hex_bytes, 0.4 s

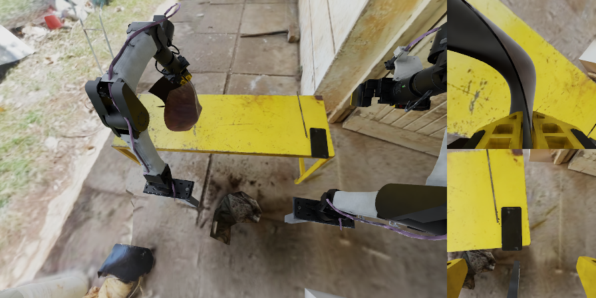R 405 409 331, 7 90 43, 99 0 -15, 94. L -197 493 569, 23 94 27, 81 -33 49, 6. Camera 707, -7 90 44, 100 8 0

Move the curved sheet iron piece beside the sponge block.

8008008008008008000009D26617CF83488069BFFF
